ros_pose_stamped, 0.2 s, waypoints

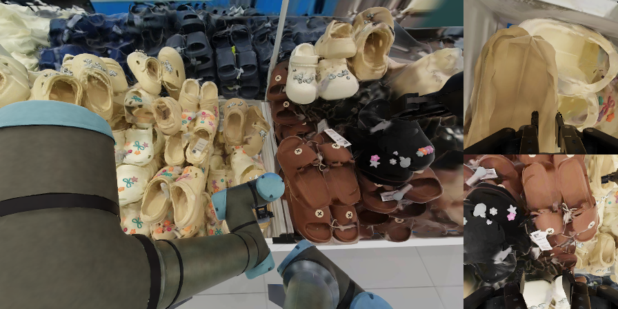R 384 -371 1373, 47 -1 -88, 1 100 0, 48. L 344 -73 899, 17 11 -98, -26 96 7, 21. Camera 86 -4 1688, 53 0 -85, 1 -100 0
right_pose: {position: {x: 0.3844, y: -0.3710, z: 1.3734}, orientation: {x: 0.002, y: 0.970, z: -0.003, w: 0.242}}
right_gripper: {position: 0.0481}
left_pose: {position: {x: 0.3442, y: -0.0729, z: 0.8986}, orientation: {x: -0.125, y: 0.987, z: 0.047, w: 0.091}}
left_gripper: {position: 0.0208}

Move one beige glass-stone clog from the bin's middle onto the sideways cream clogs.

right_pose: {position: {x: 0.3844, y: -0.3710, z: 1.3731}, orientation: {x: 0.003, y: 0.970, z: -0.003, w: 0.242}}
right_gripper: {position: 0.0480}
left_pose: {position: {x: 0.3432, y: -0.0730, z: 0.8944}, orientation: {x: -0.125, y: 0.987, z: 0.047, w: 0.091}}
left_gripper: {position: 0.0001}
